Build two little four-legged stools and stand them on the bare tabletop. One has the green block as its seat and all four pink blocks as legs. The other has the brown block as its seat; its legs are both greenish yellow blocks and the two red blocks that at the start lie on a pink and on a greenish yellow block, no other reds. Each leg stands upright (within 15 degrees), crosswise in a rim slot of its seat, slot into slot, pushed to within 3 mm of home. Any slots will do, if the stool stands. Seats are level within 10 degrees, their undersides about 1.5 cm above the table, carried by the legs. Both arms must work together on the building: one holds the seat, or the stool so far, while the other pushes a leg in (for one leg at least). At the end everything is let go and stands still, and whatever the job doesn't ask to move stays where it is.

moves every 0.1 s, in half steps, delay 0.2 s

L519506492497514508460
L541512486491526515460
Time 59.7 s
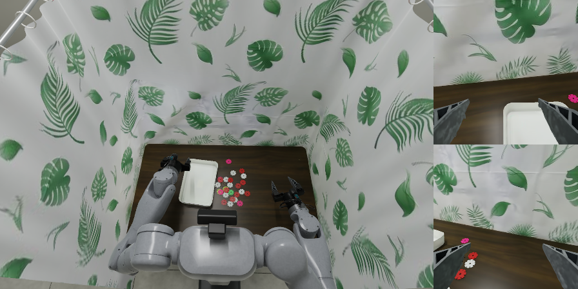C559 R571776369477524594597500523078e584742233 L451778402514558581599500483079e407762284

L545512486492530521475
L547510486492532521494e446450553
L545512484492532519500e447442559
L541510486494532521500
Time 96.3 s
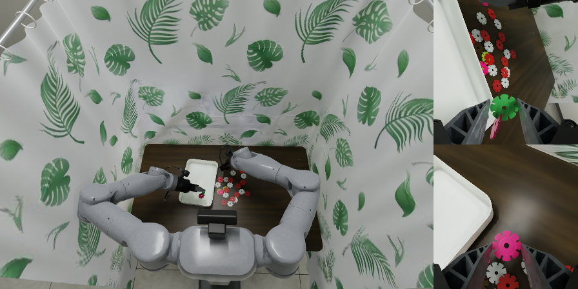C559 R508813405470590531587513548031e582724336 L479801364581558497552425460031e389712322

R489482463501504510500
R487480463501504510500e526514474
R480474452501506514500e531516465
R475474438501506516500
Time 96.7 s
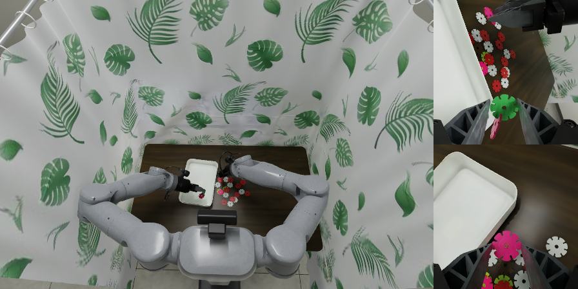C559 R504809394462587532587521546031e588725331 L479801364581558497552425460031e389712323

R489482461501504510500
R487480461501504512500
R482474453503506514500
R477474438501504516500
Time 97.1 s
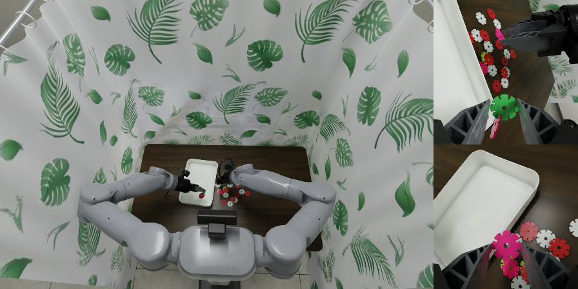C559 R500806384456583533586529543031e594728326 L479801364581558497552425460031e389712323

R487482461501504510500
R489484463501504510500
R480476452501506514500
R477474438501504516500e519518460
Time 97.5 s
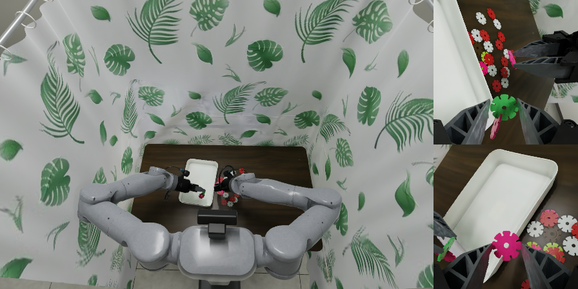C559 R496802373449579534584536541031e598729320 L479801364581558497552425460031e389712323

R486484459501502510500e514516471
R486486459499504510500
R478478454503506514500
R475480444501506514500
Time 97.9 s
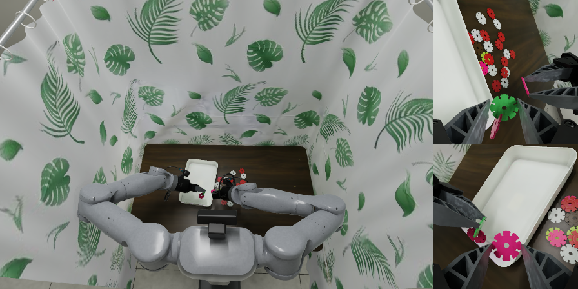C559 R492799363443574535581544539031e600731315 L479801364581558497552425460031e389712323

R484488457499504508500
R481500486
R474508506502502504500
R471510511e479528508
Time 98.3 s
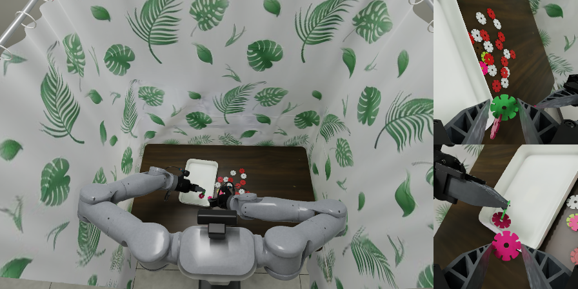C559 R487797354438570537579550536031e601733312 L479801364581558497552425460031e389712323

R477508508
R481504508
R485502509
R487500509
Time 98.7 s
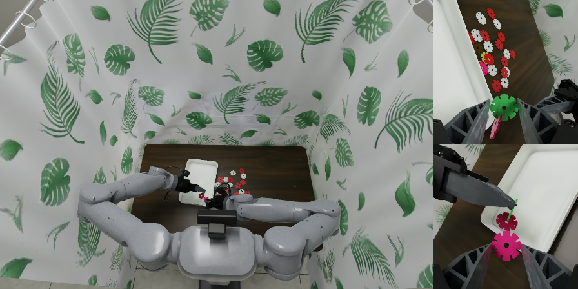C559 R483799354438569537578551536031e598738313 L479801364581558497552425460031e389712323

R487500509
R487502509
R489502509
R493500507
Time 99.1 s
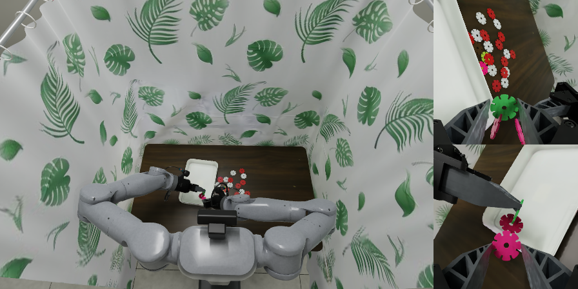C559 R480800354437569537578551536031e596739315 L479801364581558497552425460031e389712323

R497496506
R501496506
R501496508
R501496508
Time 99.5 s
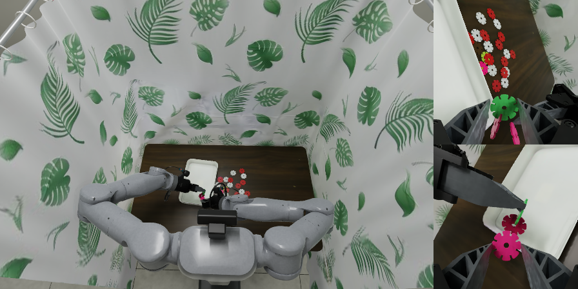C559 R479801355437569537578551536031e594740315 L479801364581558497552425460031e389712323

R501494508
R501496506
R501496506
R500496504
R500496502
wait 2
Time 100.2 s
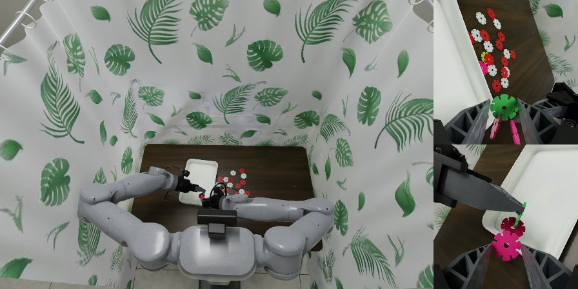C559 R479801355438568538578551536031e594740315 L479801364581558497552425460031e389712323

hold
R502500504496502502500
R503500506494502503500
R503502506
R501500506
R500500504
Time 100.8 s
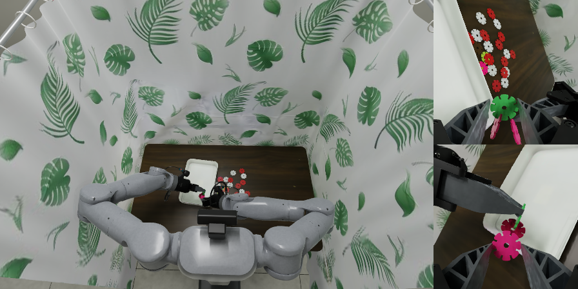C559 R479800356437568537578553535031e594740315 L479801364581558497552425460031e389712323

R498500504
R499502506
R499502508
R501500512
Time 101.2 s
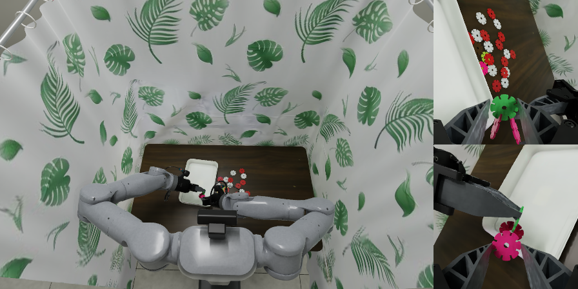C559 R479800357437569537578553534031e594740316 L479801364581558497552425460031e389712323

R501500514
R502498518
R499498516
R501498516
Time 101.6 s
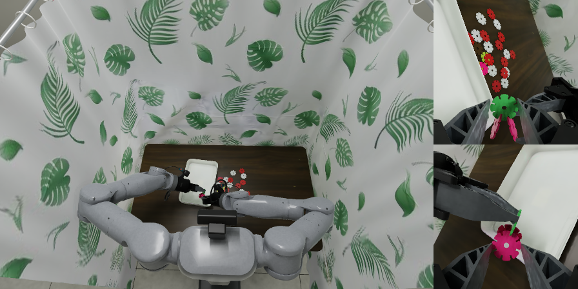C559 R479801358437569536578553534031e594740316 L479801365581558497552425460031e389712323

R501498514 L502500496
R503498512 L502500496
R503496512 L502500496
R503496512 L502500496
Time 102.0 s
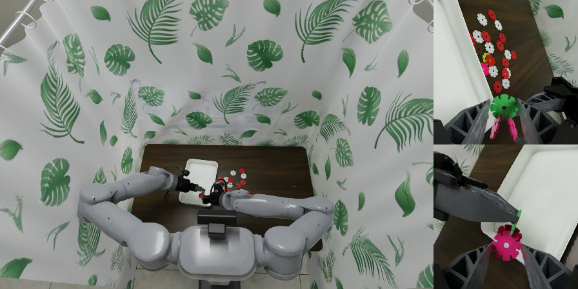C559 R479801359437569535577553535031e594740317 L479801365581558498553425459031e389712323

R503496512 L502500496
R503498510 L502500496
R500500504
R500500504500502500490
R500500504500502500504
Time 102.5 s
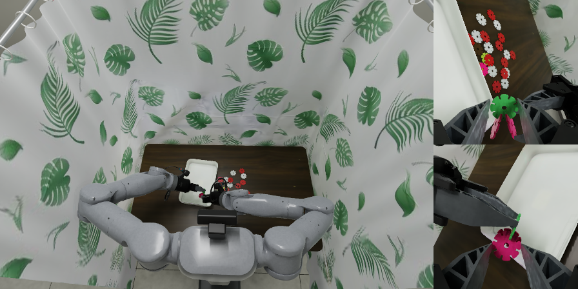C559 R479801359437569536577553535031e594740317 L479801365581558497552425459031e389712323

R500500504
R502500504
R502500504
R500500504
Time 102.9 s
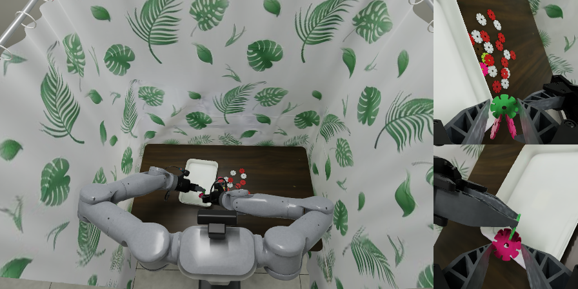C559 R479801360437569536578553534031e594740317 L479801365581558497552425459031e389712323

hold
R502500504
hold
R500500500
R502502496
R502502496502500500514
R500502498500500500510
R499504494
R499504490 L499498508
R497502488 L499498506
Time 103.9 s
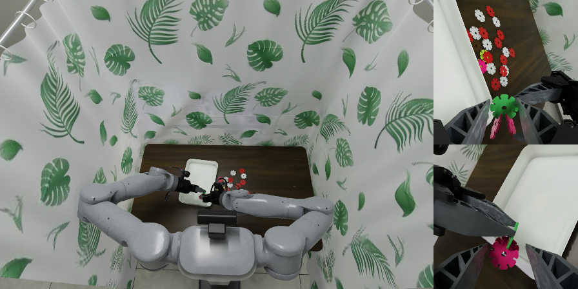C559 R479800361437568538578553534041e594740317 L480801363581558496552425460031e389712323

R497502488 L499498506
R503496488 L499500506
R509488487 L498500504
R523486482501488488500
R534486477502478478500
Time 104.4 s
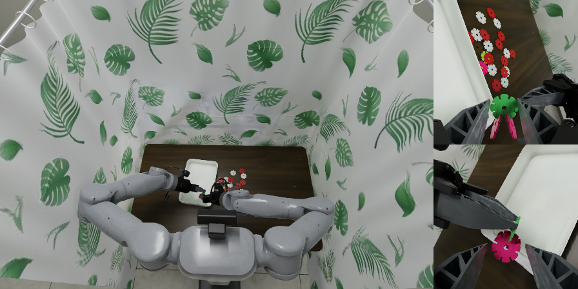C559 R479800359437569537578553534041e595739316 L479801364581558497552425460031e389712323

R538482479504474476500 L500500500536526499500
R538484479504474476500 L500500500572552498500
R541488486502474474500 L502500496582560497500
R543492492502474474500 L502500496582560497500
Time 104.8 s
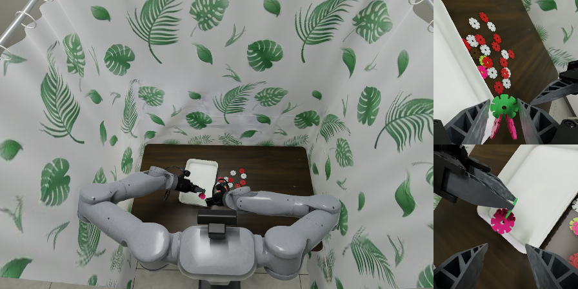C559 R486798354443577528578541547041e598733317 L479801365581558498545435439031e389712323

R537504515504474476500 L499502494580560497500
R528516528504474476500e486492523 L500502496580560497500e495510490
R517520539504474476500e471494537 L500502498582558499500e493512489
R507520540502474476500 L500500500582558497500
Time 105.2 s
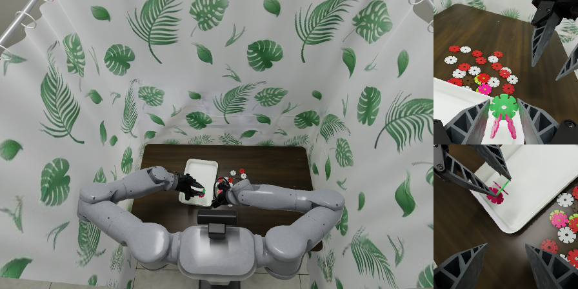C559 R495798353455587518574525563041e598728320 L479801365581558497505488401031e389711323

R508522541502474476500 L500500496580560497500
R506522542502472476500 L498500498580558497500
R505524540504472474500e449464559 L497500470544532498500
R505522540504474476500e445454559 L497502442508506499500
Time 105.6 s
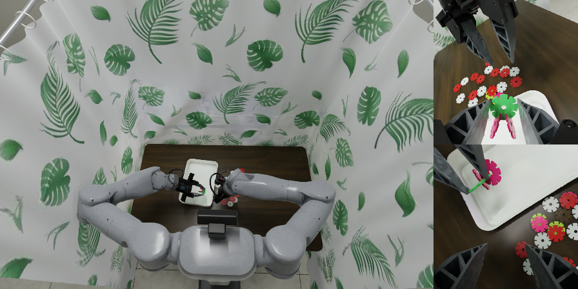C559 R498803361469594511564512576041e591726329 L479801365581558497463548421030e388712321

R508522541504472474500 L496504430
R507524540504474474500 L494504432
R500516522501484486500 L496504458
R502520520503482484500e449462533 L497504484536526499500e492510481
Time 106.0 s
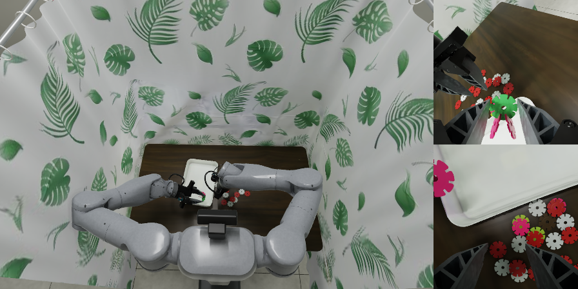C559 R500809368485598508549500587041e581720339 L479801354581558497457557430030e384712315

R508530519502478478500e435460536 L498504498568548498500e495512484
R502518518503482484500 L500502498546532498500
R499516512503490492500 L500500496512510499500
R501522506501494494500
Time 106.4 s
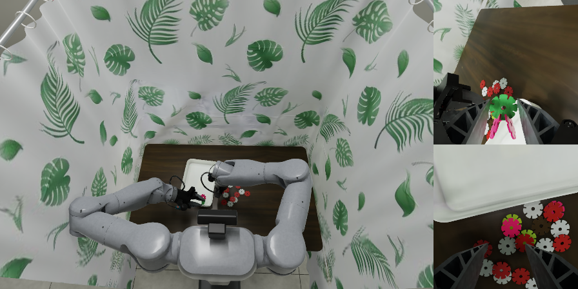C559 R501814372496600507537495593041e570714345 L479801351581558497446574459030e383713311

R500524500500496496500e463476513
R500522498500496496500e461468515
R505512508501494494500
R498510504
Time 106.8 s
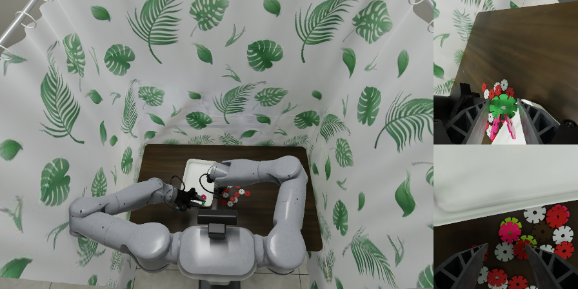C559 R501818373499600508533493594041e565712347 L479801351582558497445575463030e383713311

R500512502502498496500
R500516500e465476509
R500516496498496498500e459470510
R505502508502494496500
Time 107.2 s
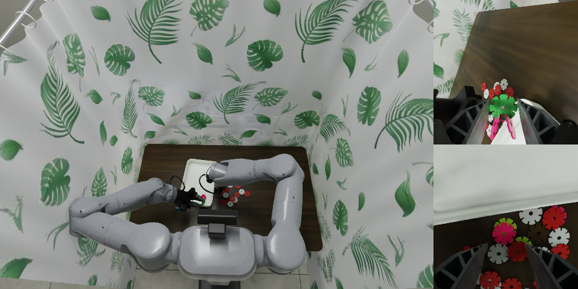C559 R501821373501600508531492595041e561709348 L479801351582558497445575463030e383713311

R501498506
hold
hold
hold
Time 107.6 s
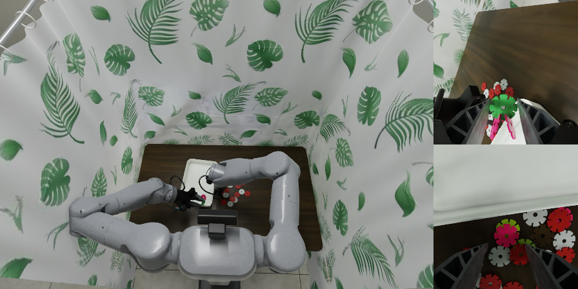C559 R501822374502600508529492595041e556706349 L479801351582558497445575463030e383713311

hold
R502510500
R502520500500502500500
R502524498
R500520496e476494504
R500514496e472486504
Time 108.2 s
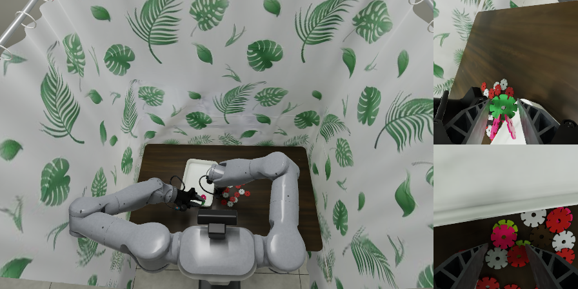C559 R502824374502600509530491595041e555707349 L479801351581558497445575463030e383713311

R500508502
R498510502
R498510498
R497510494
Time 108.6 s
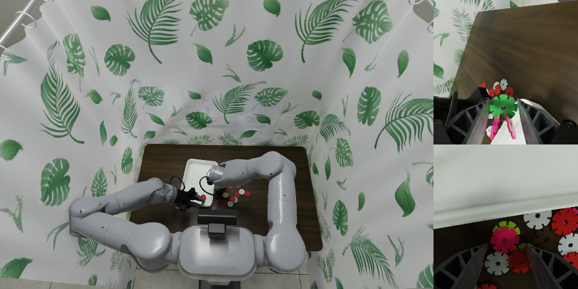C559 R502826374502600509530491595041e552706350 L479801351581558497445575463030e383713311

R497508494e482492502
R500508496e480490502
R500504500500500500483
R500504500500502500483
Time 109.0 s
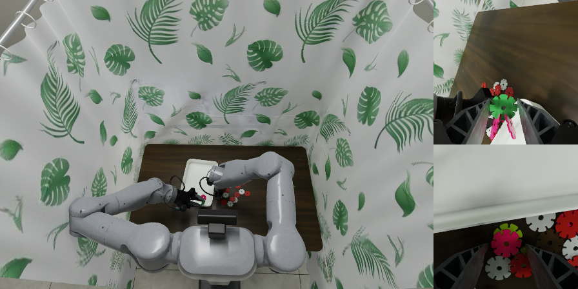C559 R501828374502600508530492595040e550706350 L479801351581558497445575463030e383713311

R502504500500500500491
R500504496500500500494
R500504496500500500494
R500504496500500500493
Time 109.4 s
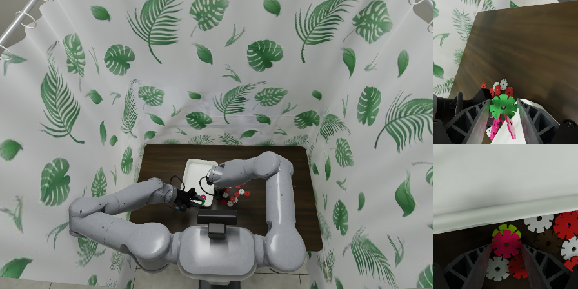C559 R501828374502600508531491595031e549705350 L479801351581558497445575463030e383713311

R500504496500500500504
R500504496
R500504496
R500504496498500500490
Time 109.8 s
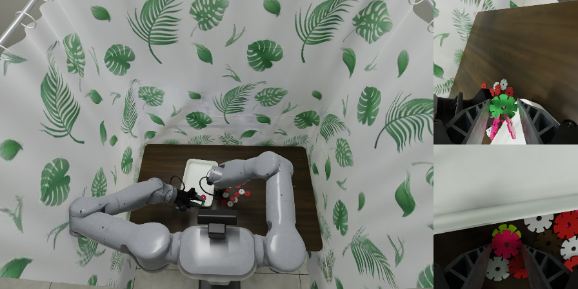C559 R501828374502600509531491595031e549705350 L479801351581558497445575463030e383713311

R500504496
R500504496500500500504
R500504496
R500504496
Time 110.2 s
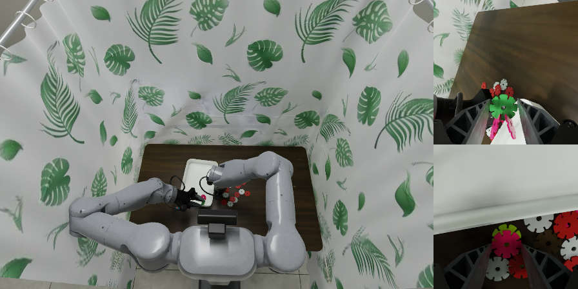C559 R501828375502600509531491595031e549705350 L479801351581558497445575463030e383713311

R500504496
R500504496
R500504496
R500504496
R500504496
R500492498
R500482500
R500452502497510508500
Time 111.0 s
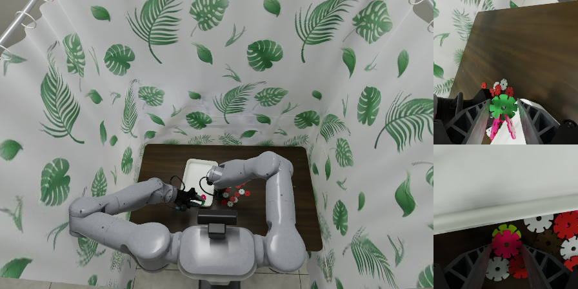C559 R501828374502600509531491595031e550705350 L479801351581558497445575463030e383713311

R498430500495518514500
R498426496495526516500
R493432487492528519500
R487446471492528521500
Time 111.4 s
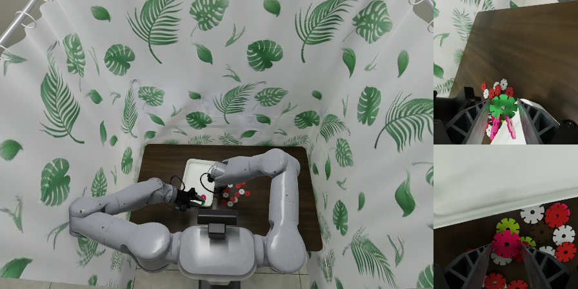C559 R501819373497600506540496592031e555700349 L479801351581558497445575463030e383713311

R485456463492530521500
R481466447490528521500
R480468450492528521500
R479470446490528521500
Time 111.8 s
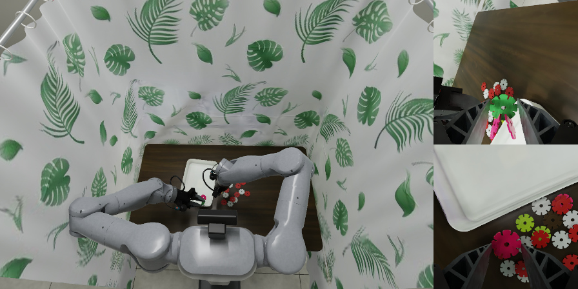C559 R498809366484599502558508581031e566695347 L479801351581558497445575463030e383713311

R479472446492530521500
R479472446492530521500
R479474442490528521500
R479474442490528521500
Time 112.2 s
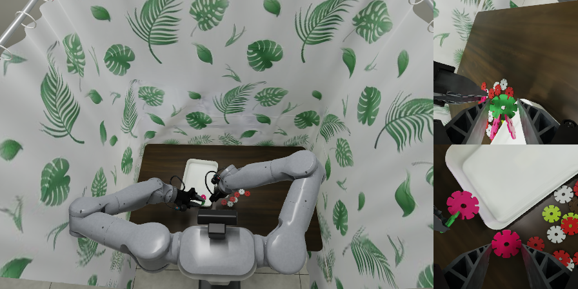C559 R494803356470595502572522566031e576695343 L479801351581558497445575463030e383713311

R479474440490528521500e550530474
R471478444490528521500e540538476
R468486453488526519500
R477492466491516513500
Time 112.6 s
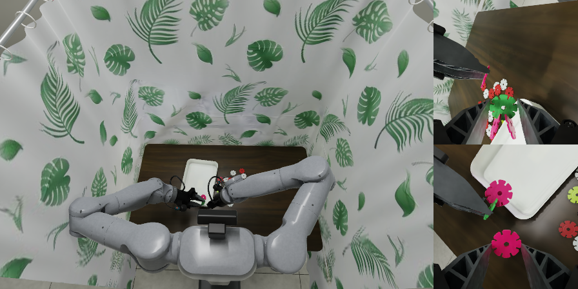C559 R489798345457590504580536548031e584699339 L479801351581558497445575463030e383713311

R479502488497508506500
R476510502498504504500
R476512506498502504500
R480508504498504504500
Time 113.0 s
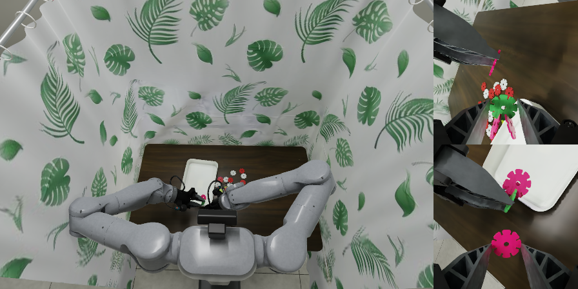C559 R484797340450587505581544538031e586704338 L479801351581558497445575463030e383713311

R482506504
R484506503
R484506503498502502500
R484506503e496520502
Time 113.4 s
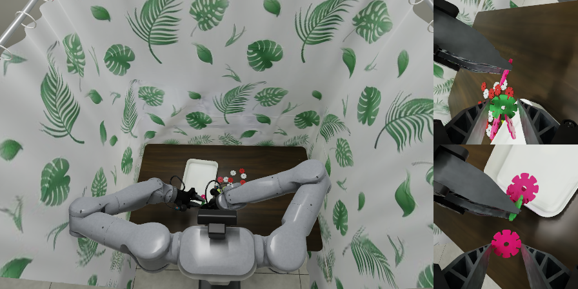C559 R481799342449586506581546536031e583706340 L479801351581558497445575463030e383713311

R484506503498502504500e496518500
R490504501
R496500500500500500490
R498500498500500500504
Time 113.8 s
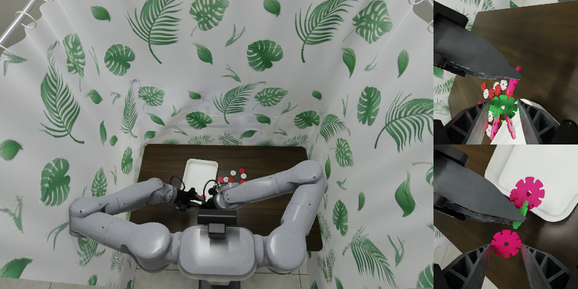C559 R478801342448585506581547534031e582709340 L479801351581558497445575463031e383713311

hold
hold
hold
hold
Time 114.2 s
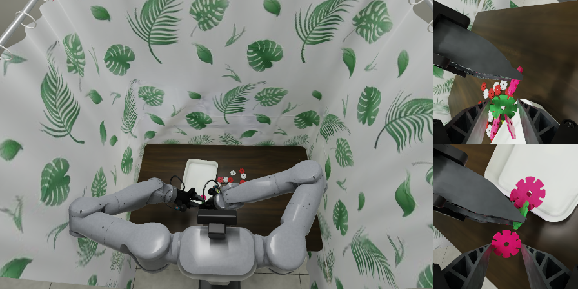C559 R478801342448585506581547534031e581709340 L479801351581558497445575463031e383713311

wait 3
R500500502500500502500
R500502502502500504500
R504504504
R504504500
R502502502500500500490
R502502504500500500504
